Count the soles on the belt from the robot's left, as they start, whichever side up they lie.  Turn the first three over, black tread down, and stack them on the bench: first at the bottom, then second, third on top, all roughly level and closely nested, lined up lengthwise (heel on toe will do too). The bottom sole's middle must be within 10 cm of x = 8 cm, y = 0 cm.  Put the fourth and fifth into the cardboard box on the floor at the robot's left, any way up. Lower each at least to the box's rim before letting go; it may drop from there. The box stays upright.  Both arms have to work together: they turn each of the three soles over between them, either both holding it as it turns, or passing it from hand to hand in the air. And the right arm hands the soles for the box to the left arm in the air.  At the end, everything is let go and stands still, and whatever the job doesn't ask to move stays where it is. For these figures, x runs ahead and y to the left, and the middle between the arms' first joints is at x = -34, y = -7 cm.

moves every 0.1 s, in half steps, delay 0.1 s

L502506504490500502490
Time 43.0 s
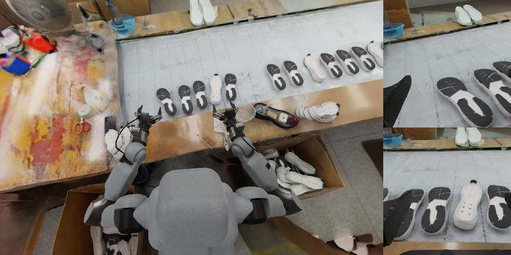C568 R543725382479526594598501522101e615736243 L443722377512525596599499487100e387736236

L504512508478498503490
L507512520468496502492e441434607
L511516527462496504500e411384640
L504528538457490510500
L510534547456486508500
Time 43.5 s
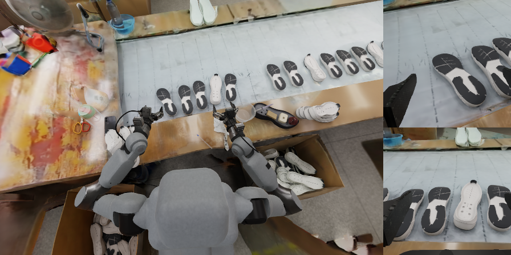C568 R543725382479526594598501522101e615736243 L445730380507555583600497493091e382726258

L523548559456480504500e538452662
L523554571460474502500
L534574578466466498500
L530586584470458499500e590468627
L536594580476458499500e577446612
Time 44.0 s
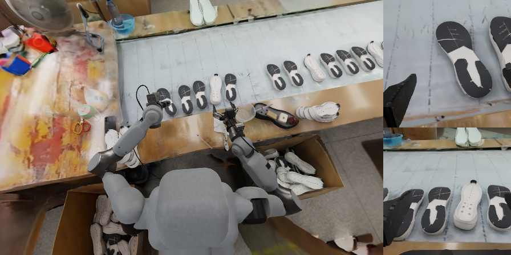C568 R543725382479526594598501522101e615736243 L451745394492579561599497516091e394719290

L516582583486458503500
L517570563492466502500
L514560545496472502500e562482547
L503530524498484502500e527476527
L496508510
